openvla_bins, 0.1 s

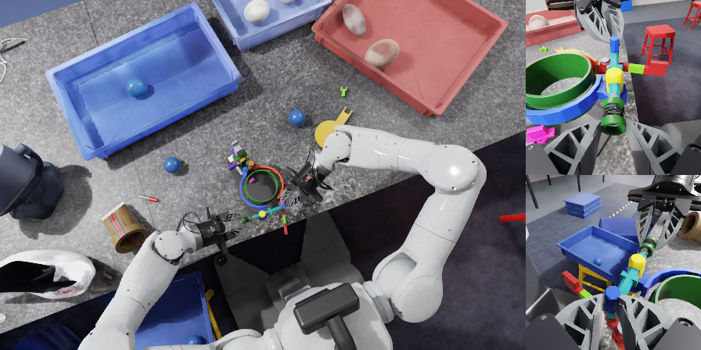R 73 90 1073, -60 72 36, -73 -67 13, 13. L -67 146 1077, 78 -19 60, 34 93 -14, 21. Camera 1257, 0 -24 -97

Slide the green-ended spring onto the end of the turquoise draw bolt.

128 128 128 128 128 128 0 129 128 128 128 128 128 0
